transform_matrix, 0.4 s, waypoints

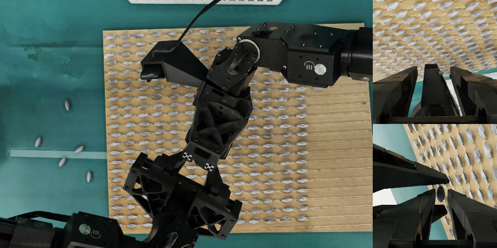R -21 5 95, -62 29 -73, 65 -33 -69, 6. L -34 12 95, 49 -24 -84, 44 90 0, 29. Camera -5 10 686, 5 3 -100, 1 -100 -3
right matrix: 0.436 0.650 -0.622 -0.021 0.900 -0.325 0.291 0.005 -0.013 -0.686 -0.727 0.095; gripper: 0.006
left matrix: -0.757 0.435 0.487 -0.034 0.363 0.900 -0.240 0.012 -0.543 -0.004 -0.840 0.095; gripper: 0.029

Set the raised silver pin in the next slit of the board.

right matrix: 0.197 0.904 -0.380 0.063 0.980 -0.183 0.073 -0.112 -0.004 -0.387 -0.922 0.078; gripper: 0.003
left matrix: -0.881 0.030 0.472 -0.033 0.028 1.000 -0.011 0.093 -0.472 0.003 -0.881 0.082; gripper: 0.028
